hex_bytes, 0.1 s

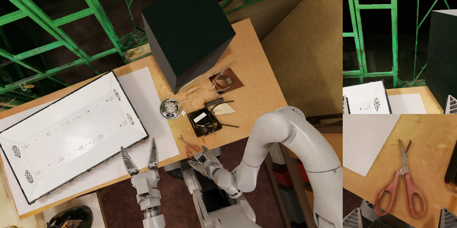R 139 1113 -123, -25 94 23, 69 1 73, 99. L -131 823 -50, -26 34 90, 96 1 27, 119. Camera 1167, 0 100 9, 100 0 0

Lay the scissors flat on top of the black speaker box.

7CA80F8107EC7EA82E2AA800800800800800800021
